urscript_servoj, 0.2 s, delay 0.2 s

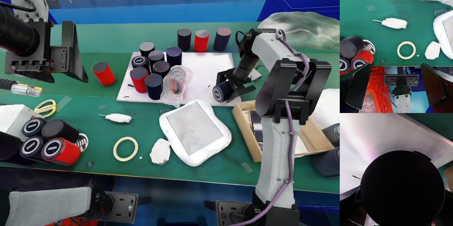R joints -3 149 136 -82 -7 59, 462 -200 31, -8 13 -99, -89 -46 1, 87. L joints 11 85 111 -88 6 9, 273 270 316, 47 -1 -88, 1 -100 2, 87. Camera 45 -6 546, 50 8 -86, 7 -100 -5
servoj([-0.0440, 2.5973, 2.3715, -1.4311, -0.1280, 1.0379]) # right
rq_move(0) # right
servoj([0.1902, 1.4920, 1.9371, -1.5379, 0.1048, 0.1544]) # left
rq_move(0) # left

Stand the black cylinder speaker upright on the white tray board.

servoj([-0.0139, 2.5098, 2.3822, -1.3935, 0.0798, 1.1047]) # right
